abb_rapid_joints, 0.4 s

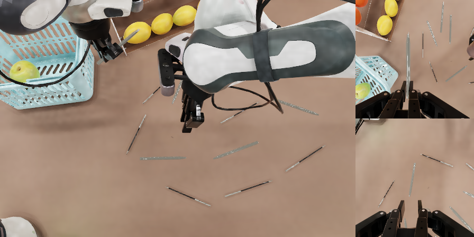R joints 43 36 14 -95 25 129 -61, 310 91 121, -35 28 -89, 93 22 -30, 28. L joints -21 -8 -15 -132 6 123 1, 412 269 262, 7 11 -99, -64 -76 -13, 10. Camera 7 -2 851, 39 14 -91, 8 -99 -12
T_ROB_R: MoveAbsJ [43.3,35.7,13.8,-94.8,24.8,129.3,-61.0], vmax, fine, tool0;
T_ROB_R: g_MoveTo 28.4;
T_ROB_L: MoveAbsJ [-21.5,-8.3,-15.0,-131.8,6.5,123.0,0.8], vmax, fine, tool0;
T_ROB_L: g_MoveTo 9.9;

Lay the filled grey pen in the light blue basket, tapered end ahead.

T_ROB_R: MoveAbsJ [70.3,47.1,-1.9,-83.7,1.7,132.0,-25.3], vmax, fine, tool0;
T_ROB_R: g_MoveTo 28.6;
T_ROB_L: MoveAbsJ [-10.5,-9.8,-3.8,-136.4,-6.6,123.6,-11.7], vmax, fine, tool0;
T_ROB_L: g_MoveTo 0.2;
